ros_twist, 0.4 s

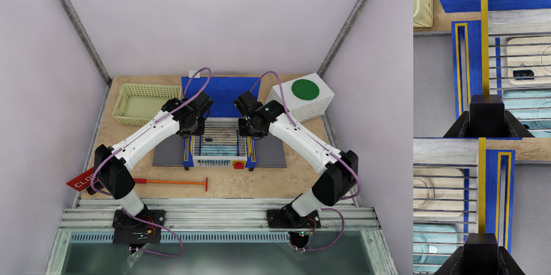R 299 -131 187, 38 0 -93, 1 -100 0, 20. L 304 91 193, 39 -1 -92, -4 -100 0, 20. Camera -166 25 949, 50 1 -87, 0 -100 -1

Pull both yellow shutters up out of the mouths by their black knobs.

right_twist: {linear: {x: 0.000, y: 0.028, z: -0.005}, angular: {x: -0.02, y: 0.00, z: 0.02}}
right_gripper: {position: 0.008}
left_twist: {linear: {x: 0.000, y: -0.028, z: -0.005}, angular: {x: 0.00, y: 0.00, z: -0.01}}
left_gripper: {position: 0.007}
